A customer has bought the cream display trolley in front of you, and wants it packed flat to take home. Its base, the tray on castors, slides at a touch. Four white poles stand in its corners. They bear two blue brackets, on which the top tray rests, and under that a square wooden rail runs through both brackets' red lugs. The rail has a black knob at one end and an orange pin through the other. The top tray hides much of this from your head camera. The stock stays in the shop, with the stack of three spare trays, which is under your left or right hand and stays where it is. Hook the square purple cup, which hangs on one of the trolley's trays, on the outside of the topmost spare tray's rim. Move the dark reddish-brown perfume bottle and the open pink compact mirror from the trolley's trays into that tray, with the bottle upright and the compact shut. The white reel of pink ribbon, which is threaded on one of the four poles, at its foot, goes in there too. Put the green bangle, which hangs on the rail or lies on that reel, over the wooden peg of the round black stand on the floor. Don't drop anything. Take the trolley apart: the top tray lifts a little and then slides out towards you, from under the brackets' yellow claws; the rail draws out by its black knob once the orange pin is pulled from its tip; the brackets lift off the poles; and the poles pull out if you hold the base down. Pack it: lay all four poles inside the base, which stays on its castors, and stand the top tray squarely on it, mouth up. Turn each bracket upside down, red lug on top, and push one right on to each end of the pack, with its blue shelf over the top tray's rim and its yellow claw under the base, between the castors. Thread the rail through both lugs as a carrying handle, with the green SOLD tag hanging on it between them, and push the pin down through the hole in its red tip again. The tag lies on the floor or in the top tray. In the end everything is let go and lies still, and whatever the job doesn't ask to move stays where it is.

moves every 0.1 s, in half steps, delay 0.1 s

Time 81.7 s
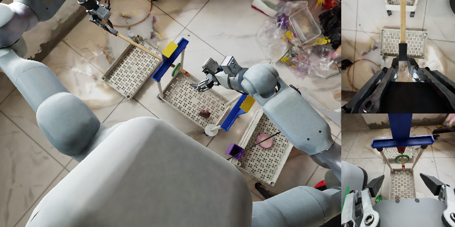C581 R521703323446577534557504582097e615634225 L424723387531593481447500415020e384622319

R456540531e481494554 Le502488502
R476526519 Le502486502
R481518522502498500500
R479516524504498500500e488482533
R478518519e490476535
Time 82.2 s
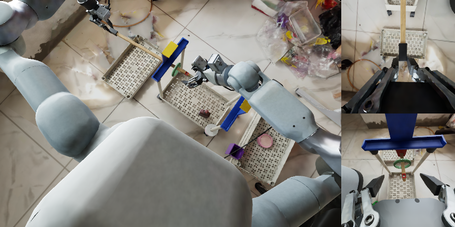C581 R512711330445576534556502583097e611635235 L424723387531593481447500415020e384620319

R486514514504498500500
R488510515
R488508513e491478523
R487508508e491472527
R493506511502498498500
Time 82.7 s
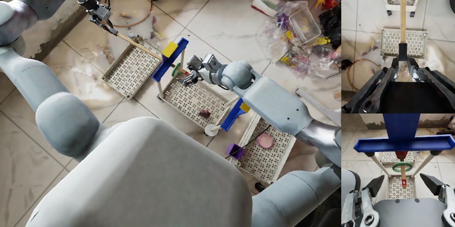C581 R509715333445575535555501584097e608632241 L424723387531593481447500415020e384620319

R493506511
R489502511502498500500
R493500507e494484513
R494498501e497484508 Le502490502
R500496502 Le502490502
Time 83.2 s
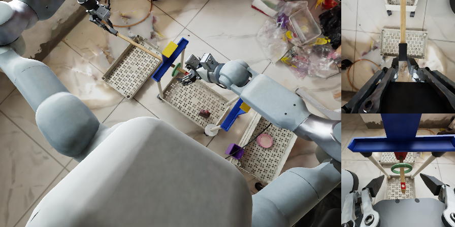C581 R508717334445576535554500584097e607629244 L425723387531593481447500415020e384620319

R498494502
R496494502
R496494502
R496494502
R496494502
R496494502
R496494502
R498496502
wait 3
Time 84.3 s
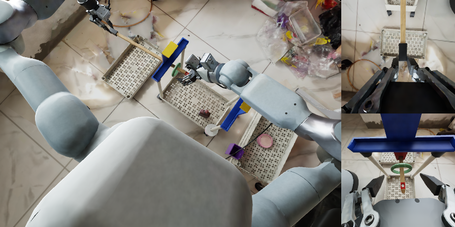C581 R508716334445576535554500584097e606628245 L425723387531593481447500415020e385619320

R489514509498500498500
R478528513497500496500
R474540515495502493500
R478544513495502493500e469500543
R483536510e474492535
R491528509
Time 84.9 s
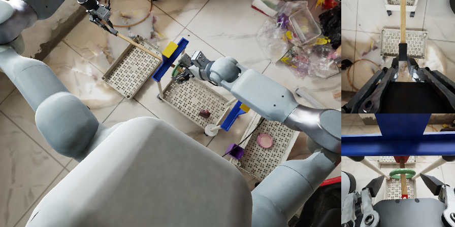C581 R502723338447578534554500584097e601630252 L425723387531593481447500415020e385619320

R499516508500502498460
R498510504500502500460
R498508498498500500460e495490507
R500506498498500500465e495488507
R504506498500500498465
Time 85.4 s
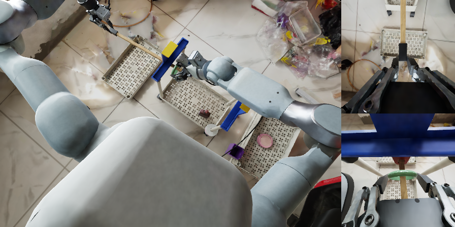C581 R500725339448578534555500584074e599629255 L425723387531593481447500415020e385619320

R504506498500500500465
R522486485498498498490
R544464473497498496490
R558464467495498491490
R559478463493498489490e523440475
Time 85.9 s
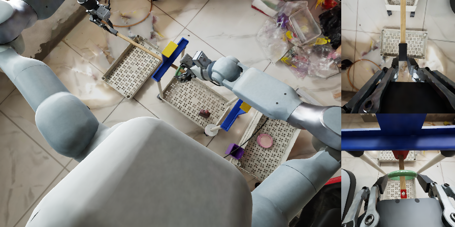C581 R506721336449580532554500584074e602624252 L425723387531593481447500415020e385619320

R559490459493500489490e519440478
R565486464493498487490
R567478466493498487490
R564476471495498487490
R560470485501494492490e507436477
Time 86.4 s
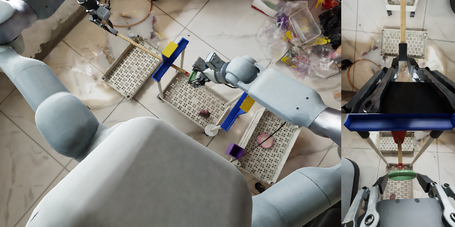C581 R521717327457586527553500585074e607610246 L425723387531593481447500415020e385619320

R559464497505488495490e505434478
R582452508509486493490
R595446512509486493490
R591452511509488493490
R577458509509488495490
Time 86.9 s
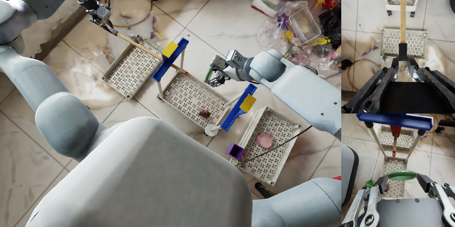C581 R538706326458587526542493590074e609597238 L425723387531593481447500415020e385619320

R568466504509488495490
R572468505509490493490
R572468503509490493490
R572470503509490493490
R573474499509490493490e515500461
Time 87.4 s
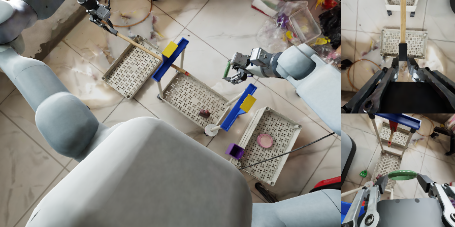C581 R555697327459587528531484594074e612592229 L425723387531593481447500415020e385619320

R573476495509488491490e515504460
R571476496511488491490
R569478494511488489490
R574482491511488489490
R572488487511488489490
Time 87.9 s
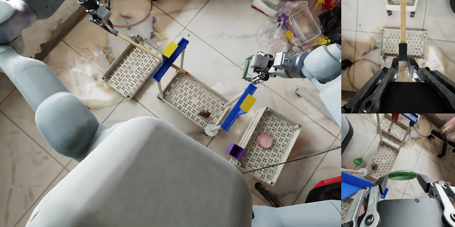C581 R572691326463587532517473595074e615591219 L425723387531593481447500415020e385619320

R575496481512490485490
R572502472512488483490e513516443
R564504469512488483490e513520441
R554512466514488484490
R547520459514486482490
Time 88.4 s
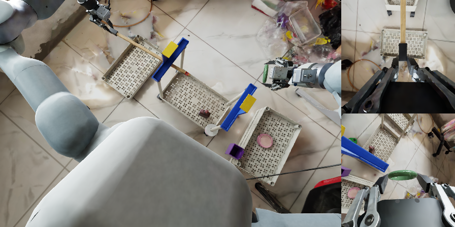C581 R591691320472588538502461592074e617593207 L425723387531593481447500415020e385619320

R540530448511488479490
R531536445511490477490
R515542443509492477490
R505546438509492479490
R499544441508492481490e498538433
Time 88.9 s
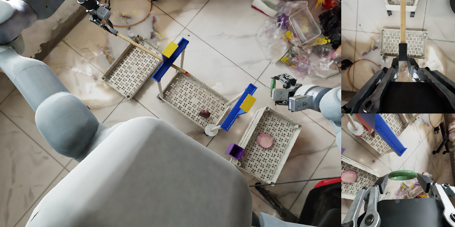C581 R601699308487588545484453587074e618597191 L425723387531593481447500415020e385619320

R495546439506494481490e498540435
R485548440504494480490
R479548441504492482490
R477550439502492484490
R477550437502494482490
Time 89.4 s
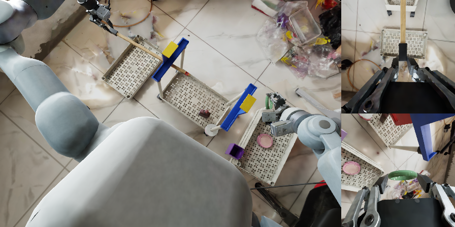C581 R601710294501586550469452582074e617605177 L425723387531593481447500415020e385619320

R475548437502494484490
R469548436500494486490
R471546436500496484490
R469546438500494484490e490528467
R468546434498494486490e488526468
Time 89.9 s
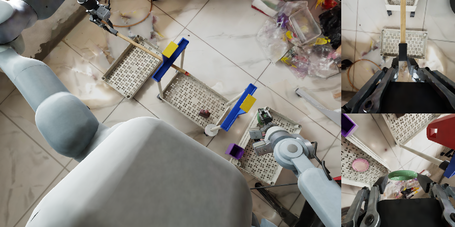C581 R597720280513584553457457579074e614610168 L425723387531593481447500415020e385619320

R470544434498494486490
R469544436498494486490
R470546430495494487490
R472546430495494487490
R474544430497494488490
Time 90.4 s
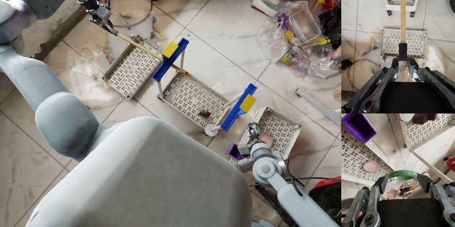C581 R592730266523581554446465576074e613614163 L425723387531593481447500415020e385619320

R472544430495494487490
R474544428495494487490
R474544430495492487490e502520504
R479546425493492487490e497524496
R483544425495492487490
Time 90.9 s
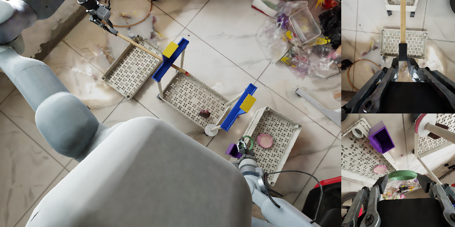C581 R587739250530578555437473573074e614618165 L425723387531593481447500415020e385619320

R485542428495492489490
R487544424493492489490
R491542424493490487490
R493540425495492487490
R497540425495492489490
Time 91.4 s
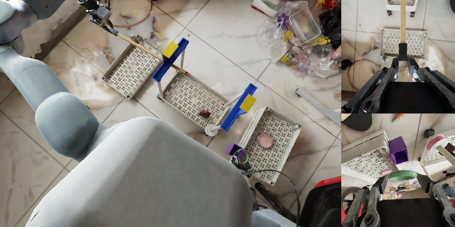C581 R584748235534576556428483567074e612624164 L425723387531593481447500415020e385619320

R499542421495492489490
R504542420493492489490
R505540422495490489490
R508542418495490489490
R509538425495490489490
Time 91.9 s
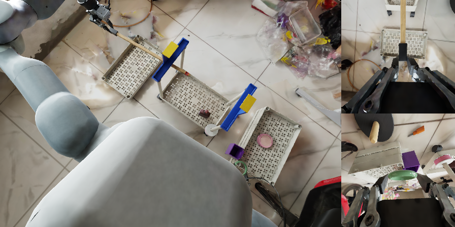C581 R584757220536574557421491561074e607628154 L425723387531593481447500415020e385619320

R507528440495492491490
R510522449495494493490
R508516467498494496490
R506518465498496496490
R506514470
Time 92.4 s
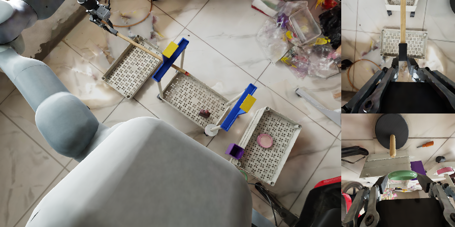C581 R586762208536573558417497556074e602629147 L425723387531593481447500415020e385619320

R505510476498498498490
R506508481498496498490
R504508484
R504508484500498498490
R502506484500498496490
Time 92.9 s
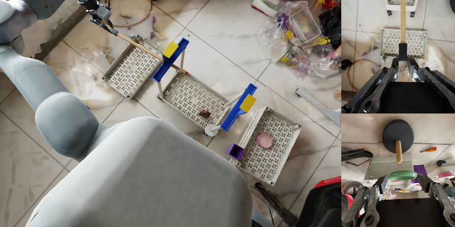C581 R587765204536573558416499554074e599630144 L425723387531593481447500415020e385619320

R502506484
R501504488
R502500496
R500500500
hold
